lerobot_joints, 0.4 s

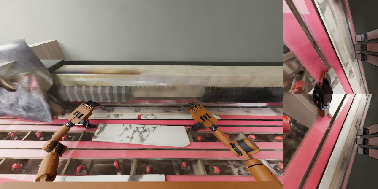R joints 102 -55 -96 -72 -28 -35 59, 550 -387 28, 3 12 -99, -91 41 2, 114, tips -126 -30 148, -225 -161 109, -203 -194 106, -175 -220 93. L joints -89 -83 -122 71 -116 -70 -66, 567 378 29, 2 -14 -99, 97 25 -2, 115, tips -132 41 142, -208 171 110, -182 201 110, -153 225 98. Torso joints 622. Base. Camera 84 1 716, 77 -1 -63, 0 -100 1
{"right_j1.pos": 101.9, "right_j2.pos": -55.1, "right_j3.pos": -96.3, "right_j4.pos": -72.3, "right_j5.pos": -28.1, "right_j6.pos": -35.1, "right_j7.pos": 59.4, "right_grip.pos": 100, "right_thumb_x.pos": -125.7, "right_thumb_y.pos": -30.2, "right_thumb_z.pos": 147.8, "right_index_x.pos": -225.2, "right_index_y.pos": -161.0, "right_index_z.pos": 109.4, "right_middle_x.pos": -203.2, "right_middle_y.pos": -193.9, "right_middle_z.pos": 105.7, "right_ring_x.pos": -175.4, "right_ring_y.pos": -219.9, "right_ring_z.pos": 93.4, "left_j1.pos": -88.8, "left_j2.pos": -82.9, "left_j3.pos": -121.8, "left_j4.pos": 70.5, "left_j5.pos": -115.6, "left_j6.pos": -69.6, "left_j7.pos": -65.7, "left_grip.pos": 95, "left_thumb_x.pos": -132.4, "left_thumb_y.pos": 40.7, "left_thumb_z.pos": 141.5, "left_index_x.pos": -208.3, "left_index_y.pos": 171.2, "left_index_z.pos": 110.3, "left_middle_x.pos": -182.0, "left_middle_y.pos": 200.6, "left_middle_z.pos": 109.8, "left_ring_x.pos": -153.0, "left_ring_y.pos": 224.9, "left_ring_z.pos": 98.1, "t1.pos": 622.4, "forward.pos": 0.0, "left.pos": 0.0, "turn_left.pos": 0.0}

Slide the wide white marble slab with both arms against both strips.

{"right_j1.pos": 102.0, "right_j2.pos": -55.2, "right_j3.pos": -96.3, "right_j4.pos": -72.1, "right_j5.pos": -28.1, "right_j6.pos": -35.3, "right_j7.pos": 59.3, "right_grip.pos": 100, "right_thumb_x.pos": -126.1, "right_thumb_y.pos": -29.7, "right_thumb_z.pos": 147.9, "right_index_x.pos": -224.8, "right_index_y.pos": -160.8, "right_index_z.pos": 109.8, "right_middle_x.pos": -202.9, "right_middle_y.pos": -193.7, "right_middle_z.pos": 105.9, "right_ring_x.pos": -175.2, "right_ring_y.pos": -219.8, "right_ring_z.pos": 93.5, "left_j1.pos": -88.8, "left_j2.pos": -82.9, "left_j3.pos": -121.8, "left_j4.pos": 70.6, "left_j5.pos": -115.5, "left_j6.pos": -69.5, "left_j7.pos": -65.5, "left_grip.pos": 94, "left_thumb_x.pos": -133.3, "left_thumb_y.pos": 40.5, "left_thumb_z.pos": 141.4, "left_index_x.pos": -208.3, "left_index_y.pos": 171.2, "left_index_z.pos": 110.3, "left_middle_x.pos": -182.2, "left_middle_y.pos": 200.7, "left_middle_z.pos": 109.7, "left_ring_x.pos": -153.0, "left_ring_y.pos": 224.9, "left_ring_z.pos": 98.0, "t1.pos": 622.4, "forward.pos": 0.0, "left.pos": 0.0, "turn_left.pos": 0.1}
